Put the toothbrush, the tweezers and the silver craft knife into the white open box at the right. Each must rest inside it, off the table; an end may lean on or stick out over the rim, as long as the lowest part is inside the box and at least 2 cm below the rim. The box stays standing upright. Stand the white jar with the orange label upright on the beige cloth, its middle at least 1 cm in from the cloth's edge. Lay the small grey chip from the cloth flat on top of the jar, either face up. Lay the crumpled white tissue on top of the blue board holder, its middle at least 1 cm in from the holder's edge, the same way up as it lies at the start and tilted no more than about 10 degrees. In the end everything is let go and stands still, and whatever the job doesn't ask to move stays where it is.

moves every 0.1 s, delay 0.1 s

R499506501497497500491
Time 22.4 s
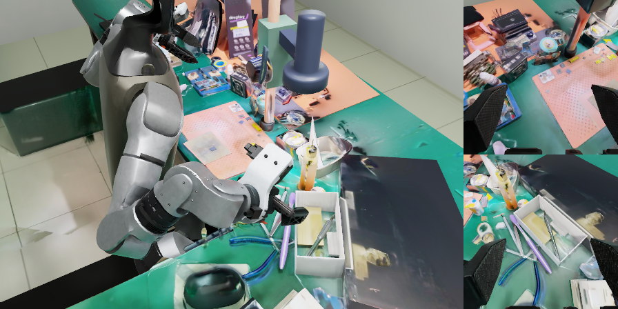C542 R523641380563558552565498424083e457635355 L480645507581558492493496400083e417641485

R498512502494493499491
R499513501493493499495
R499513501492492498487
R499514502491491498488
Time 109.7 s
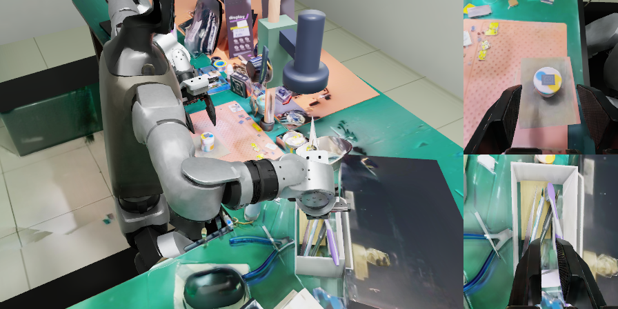C542 R537665389522589541598482487013e488607352 L483672461534573440413500451053e437605505

L501495500
hold
hold
hold
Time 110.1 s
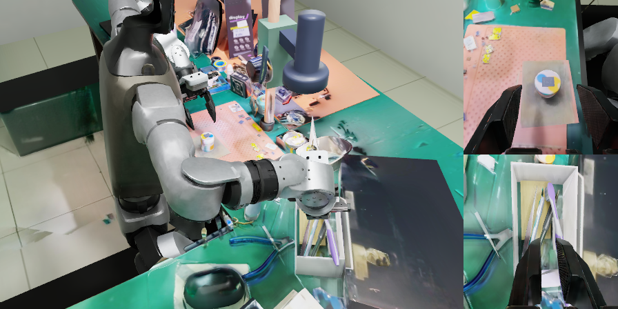C542 R537665389522589541598482487013e488607352 L483670461535571439413500451053e438601505

hold
hold
hold
hold
hold
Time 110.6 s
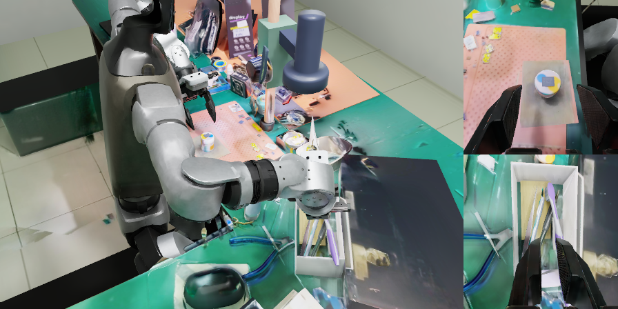C542 R537665389522589541598482487013e488607352 L483670461535571439413500450053e438601505

hold
hold
hold
hold
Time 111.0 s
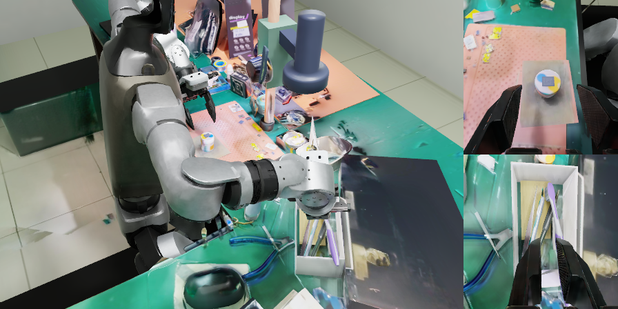C542 R537665389522589541598482487013e488607352 L483670461535572439413500450053e438601505

hold
hold
hold
hold
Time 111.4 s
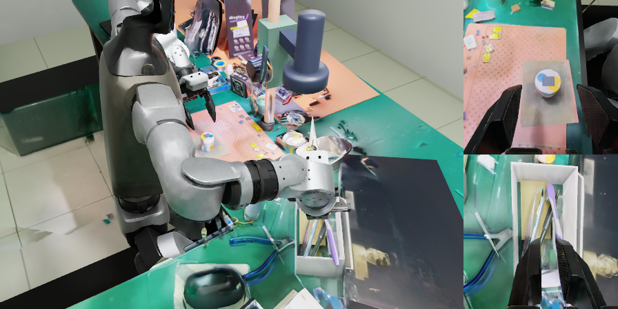C542 R537665389522589541598482487013e488607352 L483670461535572439413500450053e438601505

done
